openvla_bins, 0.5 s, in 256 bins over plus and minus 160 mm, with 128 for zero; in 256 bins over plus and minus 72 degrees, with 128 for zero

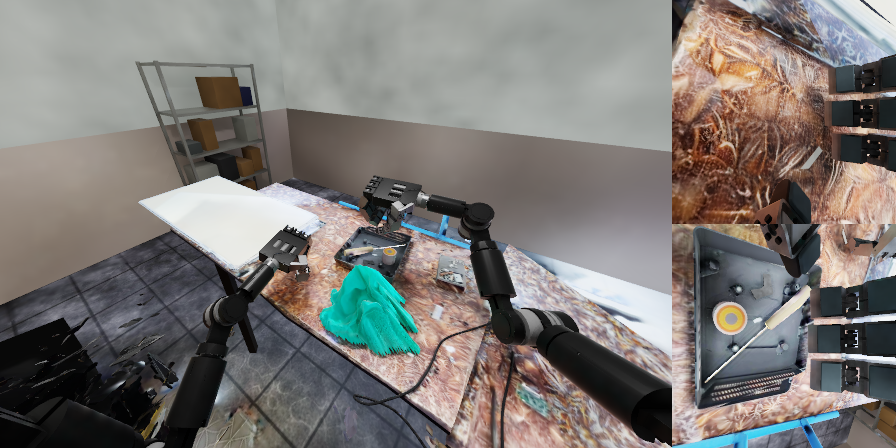R 132 9 763, 2 75 66, 40 60 -69, 18, tips -113 -70 126, -94 -93 123, -71 -111 123, -47 -128 115. L -126 163 799, -11 79 60, -30 -60 74, 46, tips -109 64 132, -112 116 128, -87 135 133, -64 154 125. Base. Camera 600, 0 -83 -55

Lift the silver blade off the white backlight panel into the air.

128 128 128 128 128 128 41 128 128 128 128 128 128 128 128 128 128 128 128 130 113 141 112 133 141 101 128 128 128 128 128 128 128 128 128 128 128 128 128 128 128
